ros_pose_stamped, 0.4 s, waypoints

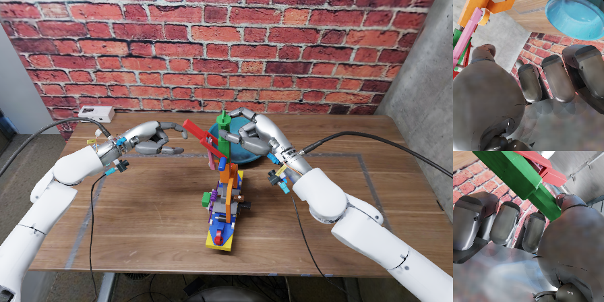R 526 25 422, 17 99 -3, -99 17 3, 23, tips -19 -139 246, -16 -172 247, -3 -137 150, 18 -140 143, 34 -151 127. L 579 148 303, -9 -91 -41, 100 -9 -2, 41, tips -48 141 239, -47 189 238, -19 146 142, 0 150 131, 19 159 122. Camera 41 8 890, 66 1 -75, 2 -100 0
right_pose: {position: {x: 0.5260, y: 0.0249, z: 0.4221}, orientation: {x: -0.453, y: 0.555, z: 0.459, w: 0.525}}
right_gripper: {position: 0.0234}
right_thumb: {thumb_x: -0.0187, thumb_y: -0.1394, thumb_z: 0.2461}
right_index: {index_x: -0.0165, index_y: -0.1719, index_z: 0.2469}
right_middle: {middle_x: -0.0033, middle_y: -0.1371, middle_z: 0.1501}
right_ring: {ring_x: 0.0182, ring_y: -0.1403, ring_z: 0.1428}
right_little: {little_x: 0.0343, little_y: -0.1514, little_z: 0.1266}
left_pose: {position: {x: 0.5786, y: 0.1479, z: 0.3033}, orientation: {x: 0.616, y: 0.570, z: -0.408, w: 0.358}}
left_gripper: {position: 0.0407}
left_thumb: {thumb_x: -0.0483, thumb_y: 0.1408, thumb_z: 0.2388}
left_index: {index_x: -0.0471, index_y: 0.1895, index_z: 0.2383}
left_middle: {middle_x: -0.0191, middle_y: 0.1458, middle_z: 0.1419}
left_ring: {ring_x: 0.0000, ring_y: 0.1501, ring_z: 0.1313}
left_little: {little_x: 0.0189, little_y: 0.1588, little_z: 0.1221}

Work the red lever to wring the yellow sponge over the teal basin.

right_pose: {position: {x: 0.6259, y: 0.0015, z: 0.5228}, orientation: {x: -0.480, y: 0.520, z: 0.476, w: 0.522}}
right_gripper: {position: 0.0000}
right_index: {index_x: -0.0164, index_y: -0.1716, index_z: 0.2468}
right_middle: {middle_x: -0.0034, middle_y: -0.1372, middle_z: 0.1500}
left_pose: {position: {x: 0.6544, y: 0.1488, z: 0.4424}, orientation: {x: 0.638, y: 0.614, z: -0.335, w: 0.322}}
left_gripper: {position: 0.0435}
left_thumb: {thumb_x: -0.0479, thumb_y: 0.1416, thumb_z: 0.2386}
left_index: {index_x: -0.0468, index_y: 0.1887, index_z: 0.2382}
